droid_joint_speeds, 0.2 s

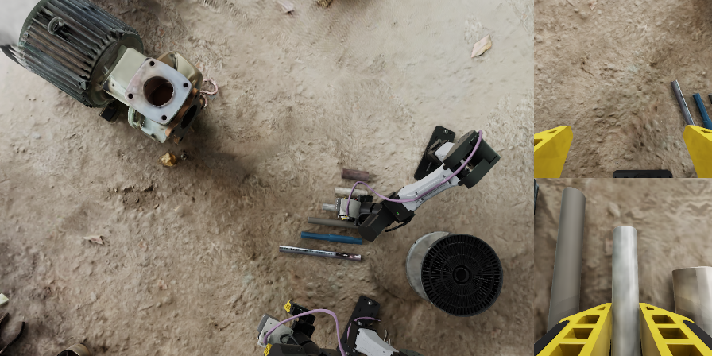R joints 68 100 45 -11 27 43, 200 -17 18, 56 18 -81, 32 -95 2, 21. L joints 12 76 98 -84 6 12, 272 352 311, 47 0 -88, -2 -100 -1, 94. Camera 422 111 1404, 4 -8 -100, -90 -43 0

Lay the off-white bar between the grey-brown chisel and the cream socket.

[-0.02, -0.01, -0.02, 0.02, -0.03, -0.04, 0.67, 0.00, 0.00, 0.00, 0.00, 0.00, 0.00, 0.00]
